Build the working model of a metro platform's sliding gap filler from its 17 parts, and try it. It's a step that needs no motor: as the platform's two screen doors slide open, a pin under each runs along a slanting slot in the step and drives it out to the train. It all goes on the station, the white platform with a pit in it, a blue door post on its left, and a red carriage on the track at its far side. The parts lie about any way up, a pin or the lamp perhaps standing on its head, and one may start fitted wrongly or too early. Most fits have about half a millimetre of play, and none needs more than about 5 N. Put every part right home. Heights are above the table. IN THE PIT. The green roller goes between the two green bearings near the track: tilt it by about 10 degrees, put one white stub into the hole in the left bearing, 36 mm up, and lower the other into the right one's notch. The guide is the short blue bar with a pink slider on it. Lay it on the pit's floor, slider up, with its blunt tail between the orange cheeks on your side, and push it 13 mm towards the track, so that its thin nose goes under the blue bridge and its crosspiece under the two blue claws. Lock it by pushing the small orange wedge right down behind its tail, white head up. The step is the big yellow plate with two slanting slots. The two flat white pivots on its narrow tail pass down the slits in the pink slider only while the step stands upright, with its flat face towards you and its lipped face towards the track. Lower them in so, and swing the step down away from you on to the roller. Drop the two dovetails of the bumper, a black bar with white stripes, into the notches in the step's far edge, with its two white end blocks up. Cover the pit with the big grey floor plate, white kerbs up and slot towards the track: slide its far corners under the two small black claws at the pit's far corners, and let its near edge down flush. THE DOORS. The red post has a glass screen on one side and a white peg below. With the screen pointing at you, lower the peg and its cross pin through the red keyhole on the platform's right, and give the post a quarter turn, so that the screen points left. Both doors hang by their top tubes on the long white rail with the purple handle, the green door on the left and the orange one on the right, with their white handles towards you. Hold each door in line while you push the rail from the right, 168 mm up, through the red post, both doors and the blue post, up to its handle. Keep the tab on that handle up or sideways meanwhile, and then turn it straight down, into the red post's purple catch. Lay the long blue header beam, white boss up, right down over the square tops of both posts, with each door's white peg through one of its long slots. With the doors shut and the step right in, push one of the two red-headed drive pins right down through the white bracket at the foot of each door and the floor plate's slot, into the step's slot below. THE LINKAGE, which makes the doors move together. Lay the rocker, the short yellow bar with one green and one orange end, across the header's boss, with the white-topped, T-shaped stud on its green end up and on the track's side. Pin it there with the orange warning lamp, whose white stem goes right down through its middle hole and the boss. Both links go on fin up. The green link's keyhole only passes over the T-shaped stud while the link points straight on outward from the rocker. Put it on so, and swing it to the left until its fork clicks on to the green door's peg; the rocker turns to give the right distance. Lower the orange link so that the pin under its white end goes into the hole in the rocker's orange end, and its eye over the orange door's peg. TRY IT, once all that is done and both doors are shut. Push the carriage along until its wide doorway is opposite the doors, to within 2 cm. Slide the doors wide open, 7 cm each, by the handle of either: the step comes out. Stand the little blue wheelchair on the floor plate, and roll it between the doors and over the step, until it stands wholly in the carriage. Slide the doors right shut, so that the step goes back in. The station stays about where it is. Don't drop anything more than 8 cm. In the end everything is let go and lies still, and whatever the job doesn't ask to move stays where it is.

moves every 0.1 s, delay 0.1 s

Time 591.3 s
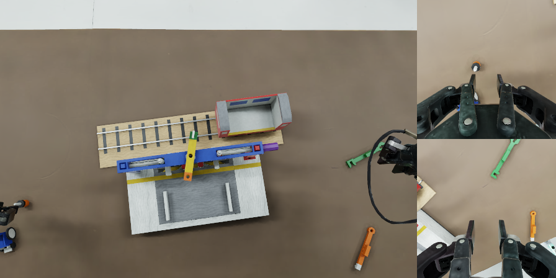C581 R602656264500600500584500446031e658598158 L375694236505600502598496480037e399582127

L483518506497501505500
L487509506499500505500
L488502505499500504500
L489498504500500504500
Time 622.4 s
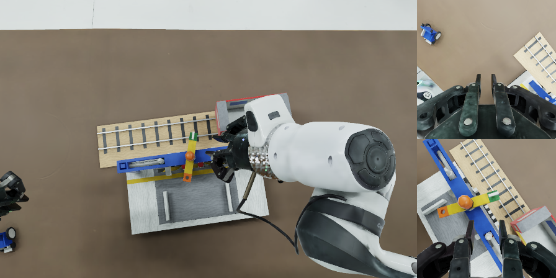C581 R510657273451586513544511589036e641614198 L406656243500600500560500580019e407582123

R579528487469529508500
R577526485469529508500
R575525485468529507500
R574524486468529506500
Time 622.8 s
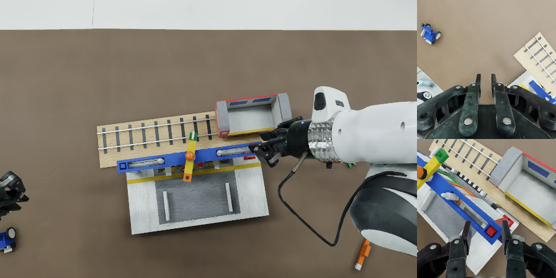C581 R538667276448585505569539561040e657618190 L406656243500600500560500580019e407582123

R574525488468529505500
R573526490467529505500
R572527491467529504500
R572526492467529503500
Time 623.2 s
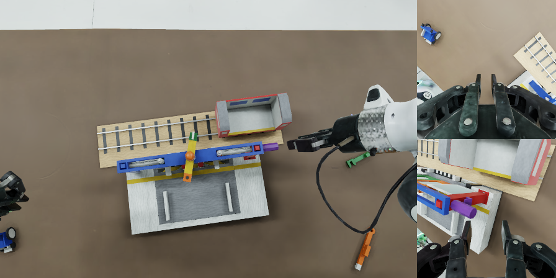C581 R562675277445584496581554523040e667621182 L406656243500600500560500580019e407582123

R572524495467529502500
R573521497466529502500
R573520499466529501500
R573518501466529500500
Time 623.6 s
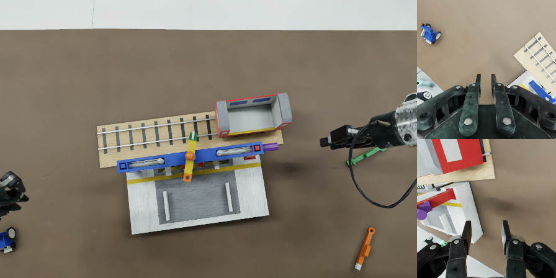C581 R583683278443581488582555486040e671623177 L406656243500600500560500580019e407582123

R573517502467529499500
R574515503467529498500
R575514504467528496500
R574512506466528495500
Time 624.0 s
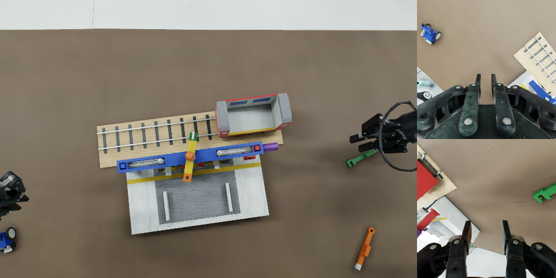C581 R610694279440577479571540442040e673626178 L406656243500600500560500580019e407582123

R573510509467527494500
R565505510470525494500
R558501511473522495500
R538499508480518497500
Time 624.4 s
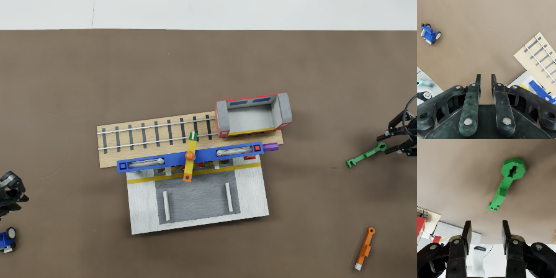C581 R632703280440574470555512418040e671630183 L406656243500600500560500580019e407582123

R521500506485514499500
R501501502491509501500
R489501499495506503500
R488495499498504503500
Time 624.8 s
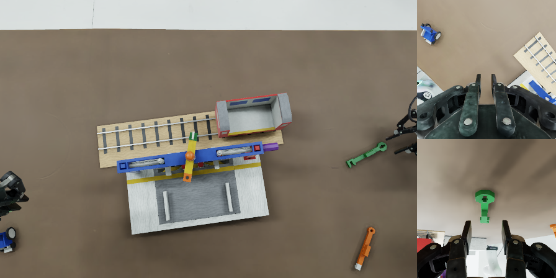C581 R637708280440573467547499412040e670633187 L406656243500600500560500580019e407582123

R491489500499503503500
R495486501500503503500
R497484502501503502500
R497484502501503502500
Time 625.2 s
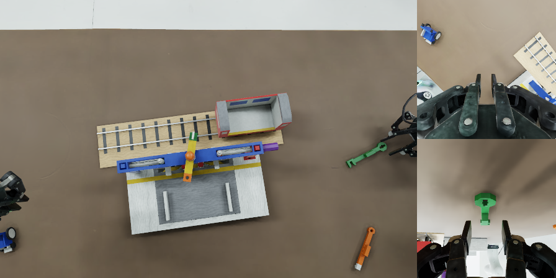C581 R636710280439572466547498412040e670634187 L406656243500600500560500580019e407582123

R497484502501503502500
R498485501501503502500
R501487500
R503490499
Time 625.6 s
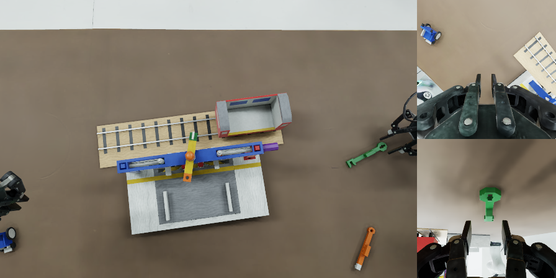C581 R634707281436570468545500411040e670633187 L406656243500600500560500580019e407582123

R503493498
R501497497
R499500497
R498502497
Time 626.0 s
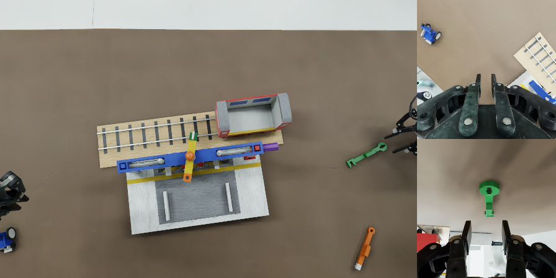C581 R635705281437571469544500410040e670632186 L406656243500600500560500580019e407582123

R498503498
R499502500
hold
hold
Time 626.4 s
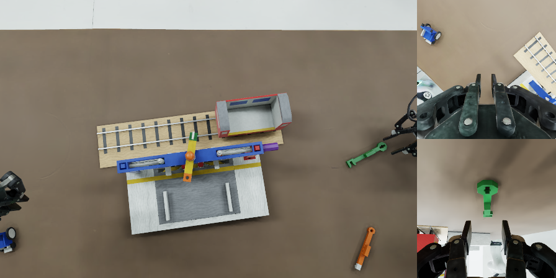C581 R635705280437571468545500411040e670631186 L406656243500600500560500580019e407582123

hold
R493509497
R485518493
R480523490
R479525488
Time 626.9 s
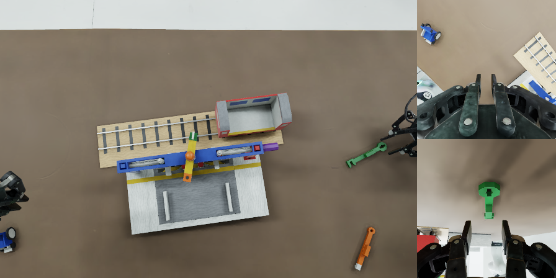C581 R633708280436571469545501410040e670631185 L406656243500600500560500580019e407582123

R484521489
R488517491
R495511495
R499507497
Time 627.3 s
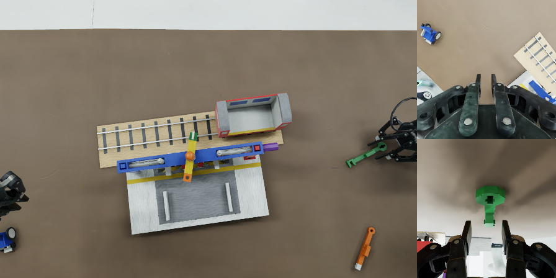C581 R627713276436570469544501410040e672631184 L406656243500600500560500580019e407582123

R502504499
R503503500
R502503501
R502503501
R502503501
R502503501
R502503500
R502503500
R501502501
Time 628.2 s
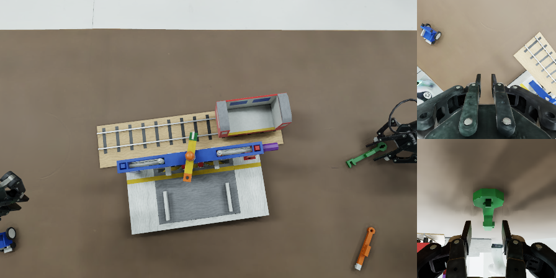C581 R627714276436570469544500410040e672631183 L406656243500600500560500580019e407582123

hold
hold
hold
hold
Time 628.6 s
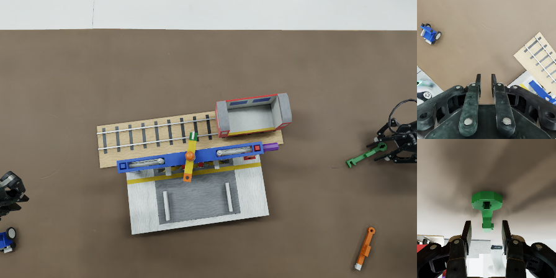C581 R627714276437571469545500410040e672631183 L406656243500600500560500580019e407582123

R499500501500499500461
R499500501500499500461
R499500501500500500462
R500500501500500500479
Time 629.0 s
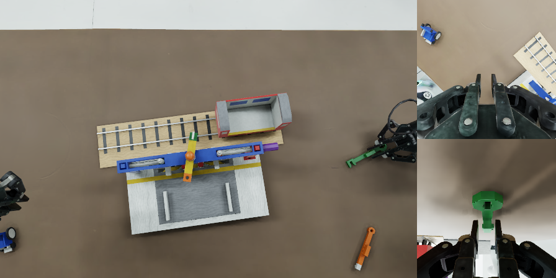C581 R627715276437571468545500411016e672631183 L406656243500600500560500580019e407582123

R501499501500500500491
R501499501500500500491
R501499501500500500491
hold
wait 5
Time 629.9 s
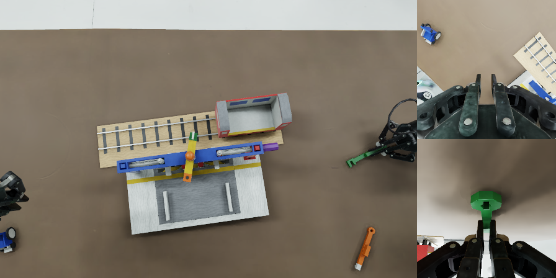C581 R627714276437571469545500411010e672631184 L406656243500600500560500580019e407582123

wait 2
R499490499
R500481499
R495468497500499501491 L510500499502505502506
R491458495501499502491 L520500497504510504506
R470460488504497504491 L540501494507519508506
R452464481507496506491 L556502491510526511500
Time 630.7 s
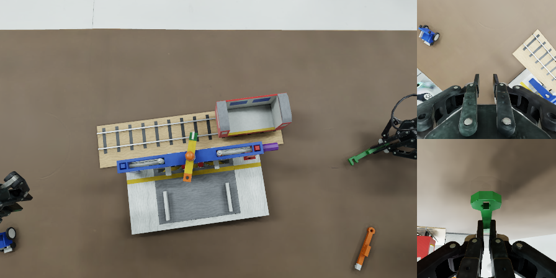C581 R624705278437571469547503412010e671629183 L411656243499600502566499575025e407582122

R432469472509495509491 L565503487512531515500
R420475467510495510491 L567503485512534518500
R416478463511494510491 L565502485511535520500
R415480462512494510491 L564502487511535520500
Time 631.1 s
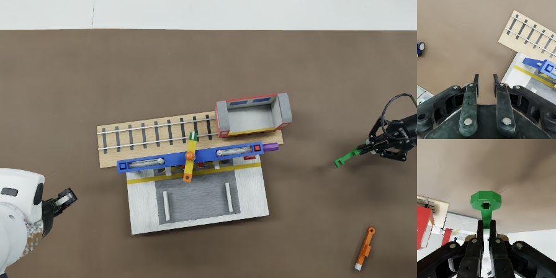C581 R606696275434569472551514415010e672626179 L430657240489599512585503553025e407584116

R416481463513494510491 L564501490509534521500
R417481463513494511491 L564501492508533522500
R418482464514493511491 L565501493507533524500
R419483464514493511491 L568502495506533524500
